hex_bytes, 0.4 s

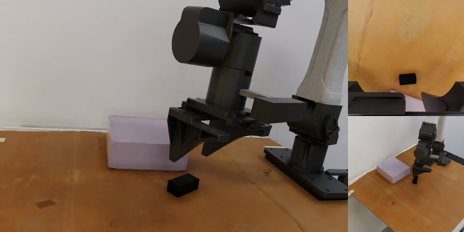R 54 191 489, -5 100 -3, -73 -6 -68, 73. Camera 257, 4 27 96, 99 -14 0

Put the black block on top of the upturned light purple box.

802807891882821778000
